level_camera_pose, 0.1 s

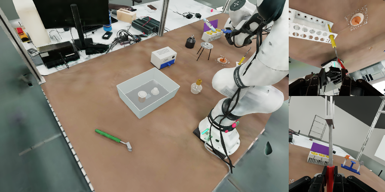R 953 559 1046, -25 -2 97, 90 -38 23, 17. L 692 481 916, 65 69 32, -19 -25 95, 38. Camera 788, 5 76 65, 100 -7 0
R738640512475498597590462523017 L673620479565569532481475595038

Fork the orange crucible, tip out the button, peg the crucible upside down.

R730638504468494594590468529000
